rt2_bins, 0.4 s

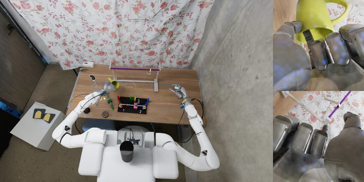R 488 -317 348, 42 86 -28, -82 49 30, 43, tips -65 -135 237, -61 -188 238, -29 -143 139, -8 -144 135, 11 -149 126. L 540 229 211, 62 15 -77, 68 -59 43, 2, tips -57 160 215, -57 171 217, -33 154 124, -12 156 120, 8 162 113. Camera -193 -43 1420, 51 2 -86, 5 -100 0

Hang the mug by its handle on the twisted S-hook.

0 128 128 128 128 128 128 135 128 128 128 128 128 128 128 128 128 128 128 128 128 128 128 144 87 126 149 111 97 255 128 128 128 128 128 128 128 128 128 128 128 128 128 128 128
